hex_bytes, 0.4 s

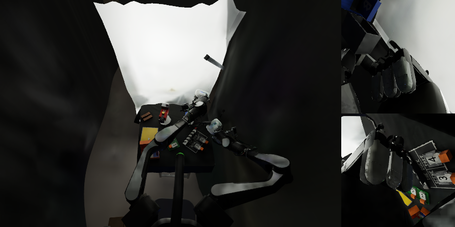R 295 1090 537, -1 100 0, 39 0 -92, 97, tips 26 133 65, 32 7 74, 20 72 4, 37 72 -9, 51 70 -22. L 199 1012 707, 40 91 -10, 24 0 97, 8, tips 28 -89 79, 26 -54 80, 14 -73 20, 29 -74 7, 44 -78 -6. Camera 1182, -1 84 54, 100 1 0

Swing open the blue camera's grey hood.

8008008008008008000008008008008008008008008008008008008008008008007FF8048047F982D7F3BFF7FF7D580D80381B80A800800800800800800800800800
